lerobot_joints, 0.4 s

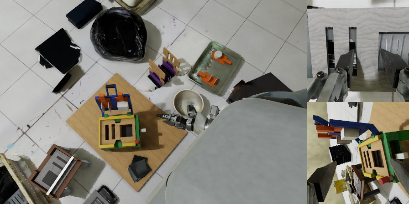R joints -116 34 3 127 113 28 -15, 243 -136 303, 83 38 -40, -37 -17 -91, 78. L joints 3 -22 110 -96 -106 -12 -21, 222 410 47, 27 1 -96, 3 -100 0, 37. Camera 123 51 1200, 21 -23 -95, -75 -67 0
{"right_j1.pos": -116.0, "right_j2.pos": 34.1, "right_j3.pos": 2.5, "right_j4.pos": 127.0, "right_j5.pos": 113.5, "right_j6.pos": 27.7, "right_j7.pos": -15.2, "right_grip.pos": 77, "left_j1.pos": 3.1, "left_j2.pos": -22.4, "left_j3.pos": 110.5, "left_j4.pos": -96.3, "left_j5.pos": -106.1, "left_j6.pos": -12.0, "left_j7.pos": -20.7, "left_grip.pos": 37}

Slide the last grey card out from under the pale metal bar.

{"right_j1.pos": -116.0, "right_j2.pos": 34.1, "right_j3.pos": 2.5, "right_j4.pos": 127.0, "right_j5.pos": 113.5, "right_j6.pos": 27.7, "right_j7.pos": -15.2, "right_grip.pos": 77, "left_j1.pos": -4.1, "left_j2.pos": -14.8, "left_j3.pos": 111.4, "left_j4.pos": -104.2, "left_j5.pos": -100.6, "left_j6.pos": -5.3, "left_j7.pos": -23.8, "left_grip.pos": 36}
